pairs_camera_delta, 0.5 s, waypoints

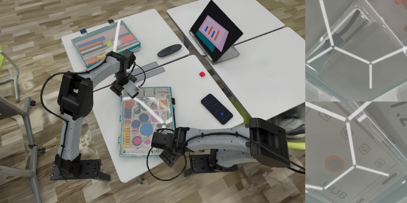R 96 237 792, 0 45 89, 70 -64 32, 84. L -148 -62 933, -1 45 89, -65 67 -34, 85. Camera 830, 1 -46 -89

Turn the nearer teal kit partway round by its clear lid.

R: position x=+0 y=+11 z=-11 rotation rx=+0.1 ry=-1.4 rz=+4.0 grip=-1 | L: position x=+10 y=-16 z=+2 rotation rx=-1.3 ry=+4.9 rz=+1.0 grip=-1
